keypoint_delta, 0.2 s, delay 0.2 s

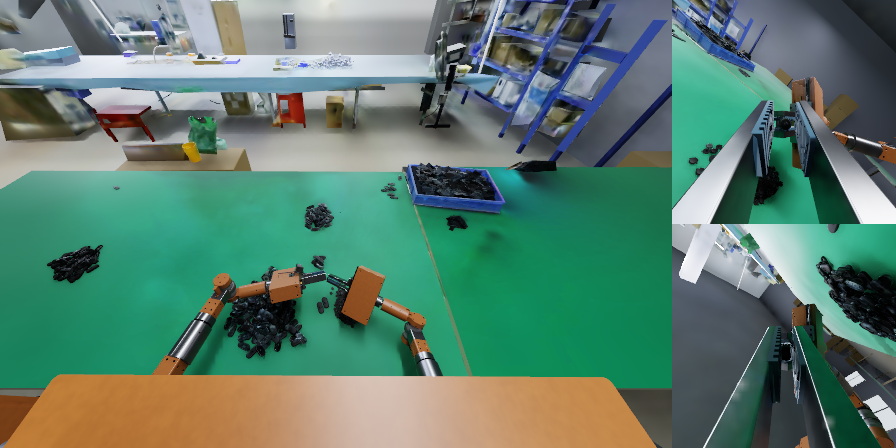R -11 682 396, -88 0 47, -34 69 -64, 7. L -45 664 398, 97 -1 23, 17 -62 -77, 16. Base. Camera 835, 0 72 69, 100 0 0

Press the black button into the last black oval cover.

R500500500498503497501497503 L504502499500502504502496497
